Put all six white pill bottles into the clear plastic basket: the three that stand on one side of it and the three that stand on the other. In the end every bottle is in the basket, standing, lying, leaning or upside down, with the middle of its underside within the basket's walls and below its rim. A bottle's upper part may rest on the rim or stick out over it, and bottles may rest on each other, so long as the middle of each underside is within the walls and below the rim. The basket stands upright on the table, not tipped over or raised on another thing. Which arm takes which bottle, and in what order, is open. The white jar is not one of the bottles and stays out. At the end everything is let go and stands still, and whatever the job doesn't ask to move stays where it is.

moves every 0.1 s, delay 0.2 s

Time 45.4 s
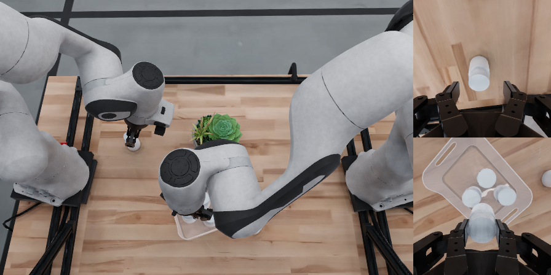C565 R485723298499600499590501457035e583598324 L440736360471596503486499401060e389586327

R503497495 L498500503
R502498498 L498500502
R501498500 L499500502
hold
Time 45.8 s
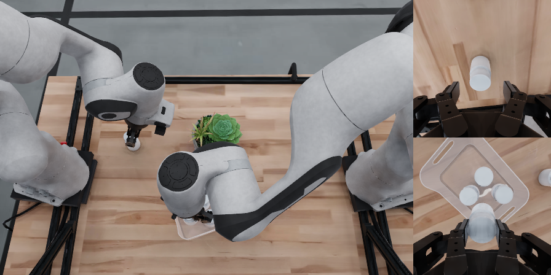C565 R485723297500600500590500457035e583598324 L440736361470595504486500401060e389586327

hold
hold
hold
hold
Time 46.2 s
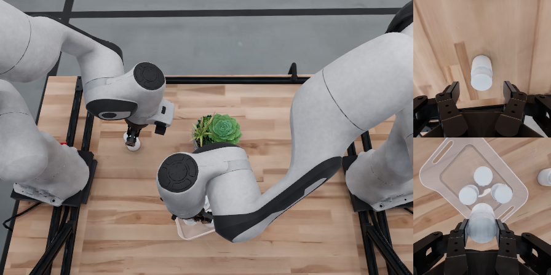C565 R486722296501600500590499457035e583598323 L440736361470595505486500401060e389586328

hold
hold
hold
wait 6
R499505496
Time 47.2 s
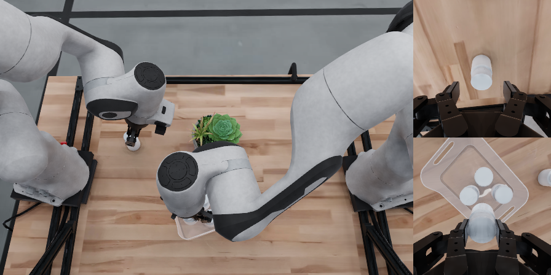C565 R485722297501600500590500457035e583598324 L440736361469595505486500401060e390586328

R497509492
R497526491 L498506501500500501500
R496542491 L497513502
R495555492 L492528503500500504500
R494563492 L489541504500500505500
R493557493 L491541504499500503500
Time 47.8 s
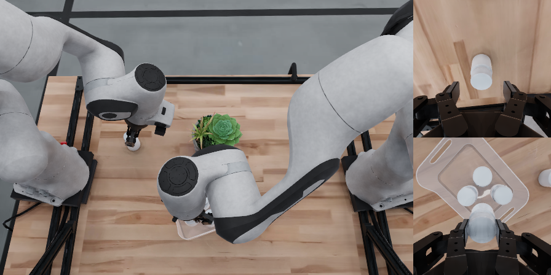C565 R486726296501600501590499457035e581599323 L439737361468595505485501401060e391586329

R492548494 L495536501
R491533496 L500525499498499500460
R490521496 L504515500498499499460
R490512496500501503490 L505509500499499498460
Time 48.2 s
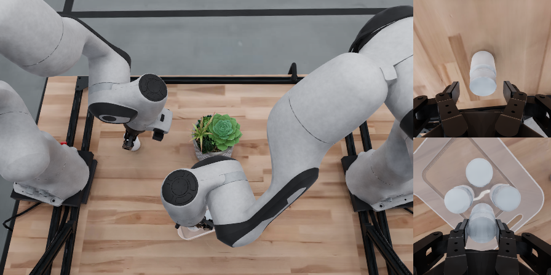C565 R487741295503600500590498457035e573604323 L435745362463593507485501401058e401587336

R490507496500501503490 L505506500499499497460
R490506496500501503514 L504505500499499497461
R491506497500501503511 L503505500499499497465
R492506498500501503511 L501502496499501497465
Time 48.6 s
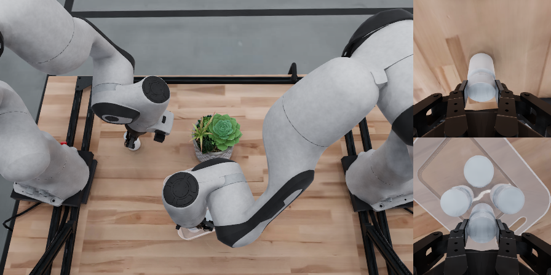C565 R487743295502600500590498457035e571606323 L435747362462592506485500401035e405588339

R493506498500500502505 L499500492499502497465
R497502498 L503486481499509497490
R499498498 L507473471499516497490
R504486499 L516453453499529497490
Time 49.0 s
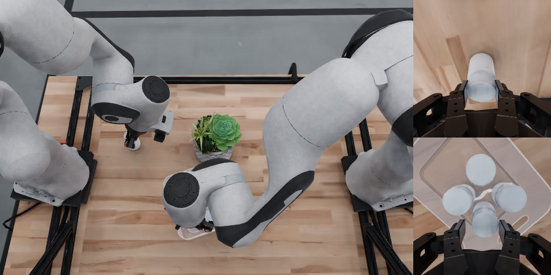C565 R486743295501600500590499457046e571606323 L435747362462592506485500401035e403587338

R509474499 L521435443500538498490
R526472498501500500514 L529429437501546497490
R544474497502499499514 L535429436500551497490
R568482495503499498512 L543444442499553497490
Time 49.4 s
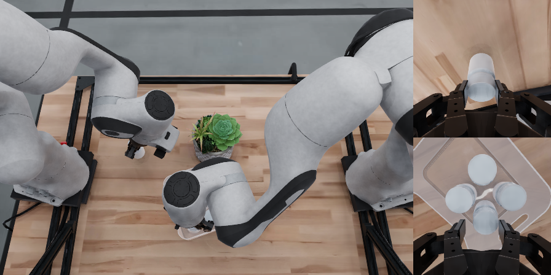C565 R486741295500600501590500457047e573604322 L442737350465592514459498409035e393586329

R586490493504499497500 L548459447498554499490
R597494494505499497500 L556480456498554501490
R599495496505499498500 L562494464499554503490
R586494499504499499500 L569506473499552503490
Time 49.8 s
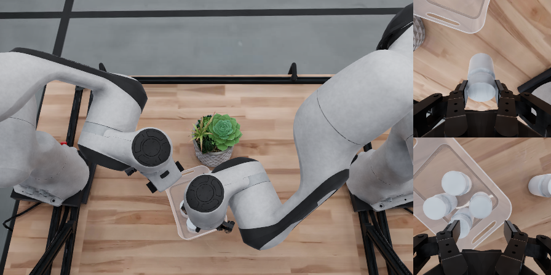C565 R501736294503600504591499459060e584598322 L457720333482593531418503443035e376587322

R572493501503499501500 L573514477499550504490
R548493501 L564518482498542504490
R530495501 L555519486498535504490
R516496499 L538515490498524504490
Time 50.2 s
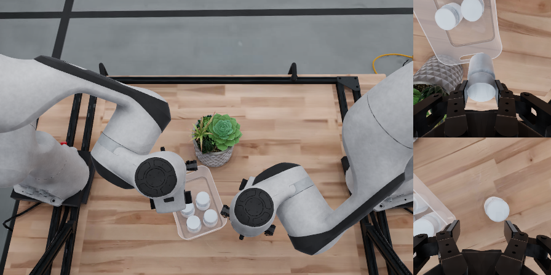C565 R525736293506599510592498461060e598593321 L476718327500593538400503491035e385586323

R508498498 L525511493498516503490
R505499497 L514507494498509502490
R503500496 L509504496498506501490
R503500496 L505502497498504500490
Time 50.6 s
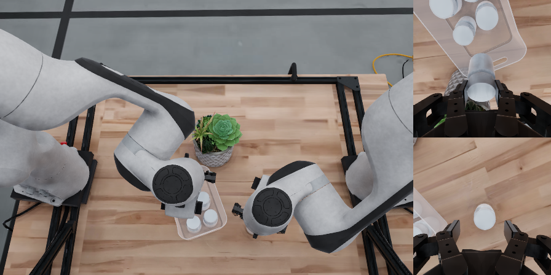C565 R530735295505599511592500461060e604591321 L487722325505593537401500513035e397586325

R503500496 L504501498498504500490
R503499497 L503501498498503500490
R502499498 L503501498498503500490
R501499499 L502502498
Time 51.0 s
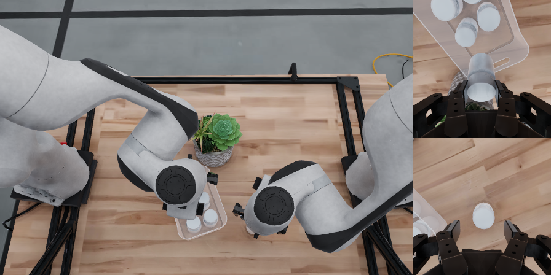C565 R530735294504599510592500460060e604591321 L488722324505593537401499515035e399587325

L501502498
L500502498
L499501498
L498501498
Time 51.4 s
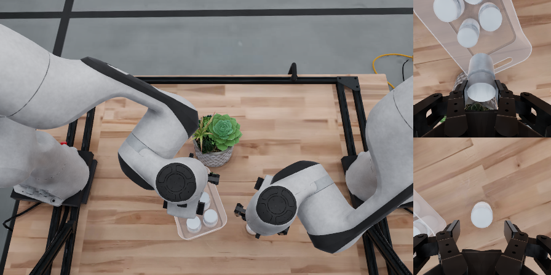C565 R531735294504599509592500460060e605591321 L489722324506593535402500518035e399587325

L499500499
hold
hold
hold
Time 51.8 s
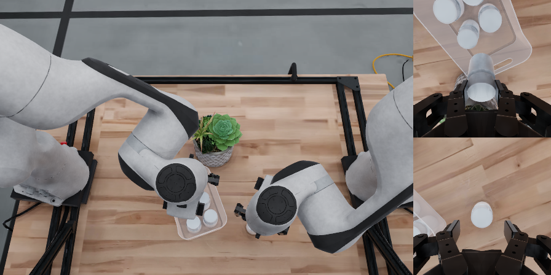C565 R531735294504599509592500460060e605591321 L489723324506593535402500518035e400587325

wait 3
L501504502
L503508505
L504524505
L504539505
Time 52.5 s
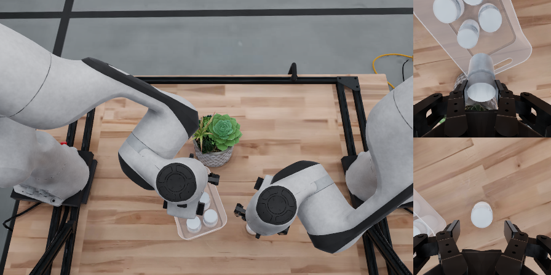C565 R531735294504599509592500460060e605591321 L489723324506594535402500518035e400587326

R498509500 L503551504
R497517501 L503559501
R498530502 L504553500
R498542504 L507545500
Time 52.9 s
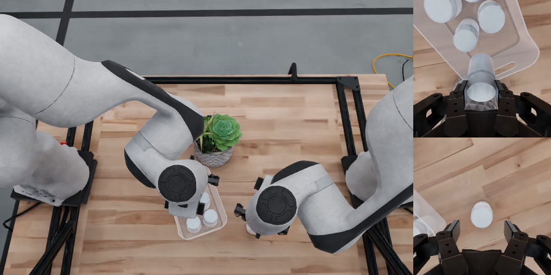C565 R531735293504600509592500460060e604591321 L489731326506593535402500518035e408588328

R498539506 L509530501
R497533506 L511519502
R496521505501501499460 L510509502
R494510504501501500460 L508504502502500497490
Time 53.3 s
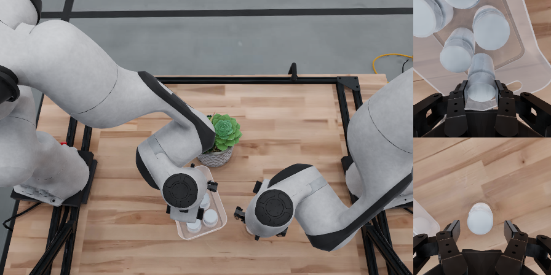C565 R532744293504600508592499461060e597593320 L488744325504594534402498518035e421592331

R493504503502501501460 L506501502502500497514
R492501503502501502460 L504501502502500498511
R493501503502501502463 L504501502502501498511
R495502503501501501464 L503501502502501498505
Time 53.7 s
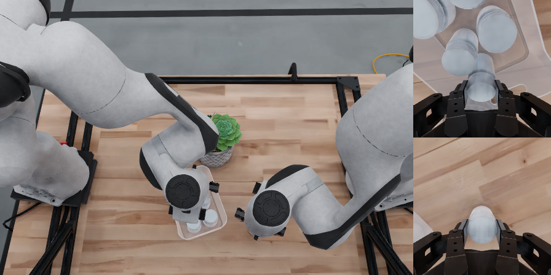C565 R532747294505600508592498461036e592594320 L489745325505594534402499517038e423593332

R498499504501501501465 L501498502
R502496504501500500465 L499496502
R499480506 L494482503501500499500
R496465509 L489468504500500499500
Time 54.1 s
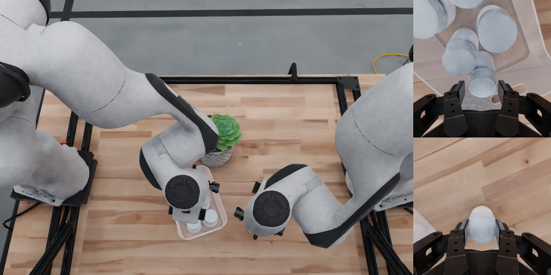C565 R531747295504599509592500460035e593594320 L489745325505594534402499518046e423593332

R482443521500500500490 L472444507497500500539
R471425531500501500490 L456425511495501500539
R455423542 L437412521492502499536
R444428550 L423406532491502499527
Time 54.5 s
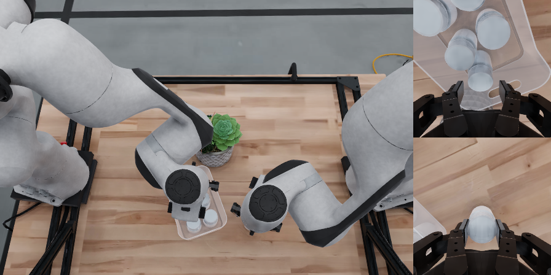C565 R528740297504599510591500460035e597593321 L487739324503595530401498516053e414591330

R434450548499501498490 L419417547489502499519
R428471542498501497490 L425427555486502497510
R423492530498501496490 L443452563484502496500
R419508520498501495490 L452477566483502498500
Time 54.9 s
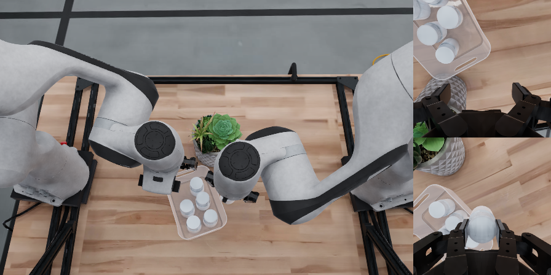C565 R509720312501599511590504457035e603591325 L470717333498598521401494515084e377587326

R427517511499500495490 L464505559484502500500
R435519505499499495490 L474521552487502502500
R454515501500498495490 L483524536492503503500
R470508499500498496490 L491521522496503503500
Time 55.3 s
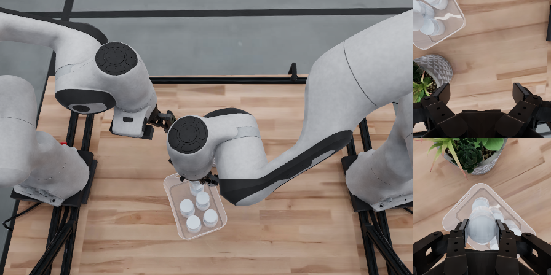C565 R487719320501600509589503454035e589595327 L458708353502600505401501515084e352595327

R485501498500498497490 L496515510499503502500
R494497497500498497490 L498510505500503502500
R500494497500498497490 L499505503
R502494497500497497490 L499503503
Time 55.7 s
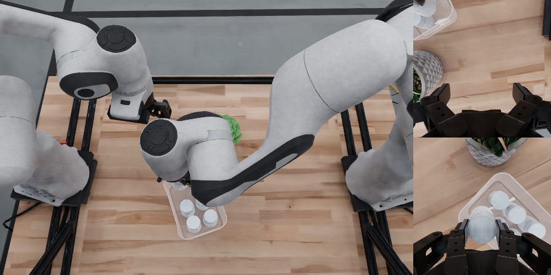C565 R477724321503600509589502454035e578601327 L455713360501600499401501516084e355593328

R502495497500497498490 L499502503
R503496497500497498490 L499501503
R502496497 L499501503
R502497497
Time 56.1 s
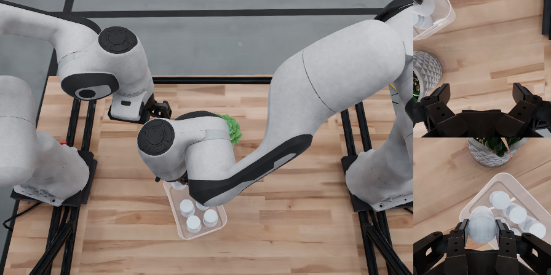C565 R477723321503600509589501455035e578601327 L455714360500600500401500517084e356592329

R501497496
R501498497
R501499497
hold
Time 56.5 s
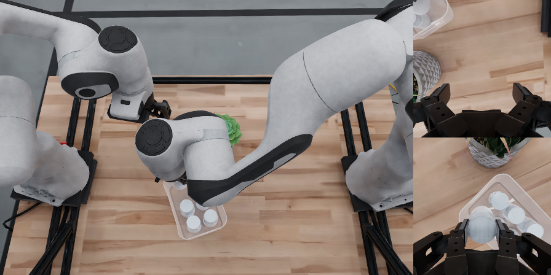C565 R477722321504599509590500456035e578601327 L454714361500600500402500518084e356592329

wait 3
R499504498
R496508496
R496525496
R495542496
R494555497
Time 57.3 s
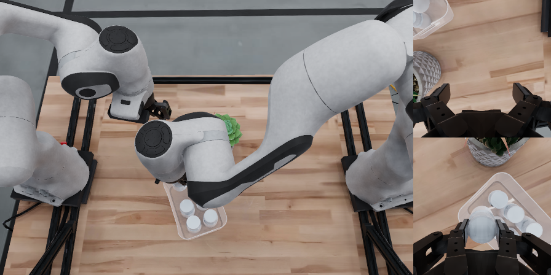C565 R477722320505599509590500457035e577602327 L454714361500600500402500518084e357592329

R493563499
R493557501
R492548502
R492532502502502502490
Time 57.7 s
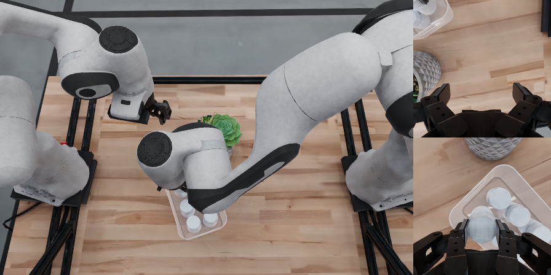C565 R478735318506599508590498457035e571605326 L454714361500600500402500518084e357592329

R490520502502502503490
R490510502502502503490
R491506502501501503490
R492504502501501503514
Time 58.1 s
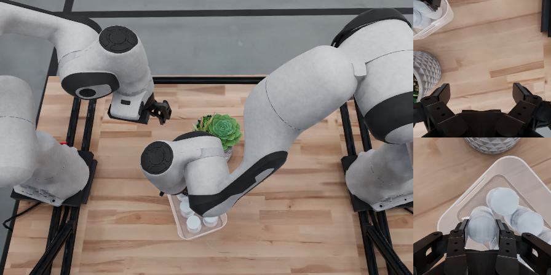C565 R478744318507599508590497457035e566610326 L454714361500600500402500518084e357592329

R493505502501501503511
R494505502501501503511
R495505503501501503505
R497502503501501503500
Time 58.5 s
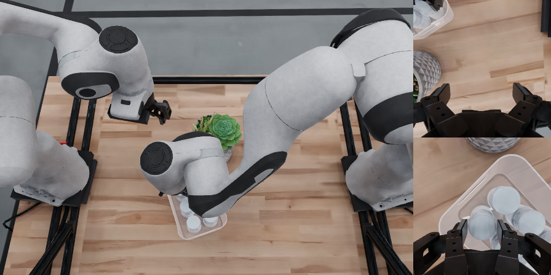C565 R478744318507599508590497457044e566610326 L454714361500600500402500518084e357592329

R500499502
R503483496
R506466490500501502500
R511443475498501503539
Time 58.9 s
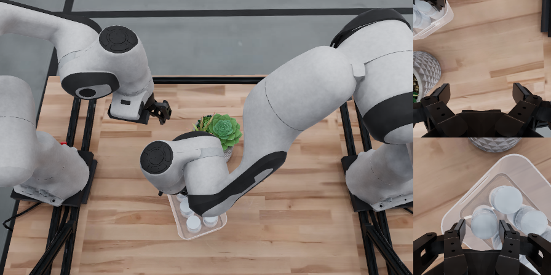C565 R477744318506599508590498457046e567609326 L454714361500600500402500518084e357592329

R518425462495501503539
R524422453493502503537
R528426451493502503527
R527448464494502502518
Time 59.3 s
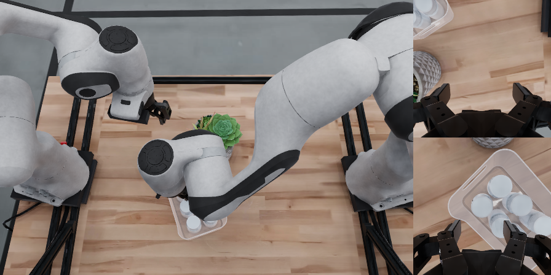C565 R476731312503600506590500457062e573604325 L454714361500600500402500518084e357592329

R524469477496502501508
R519488490497502500500
R514500498498503499500
R511504500498503498500
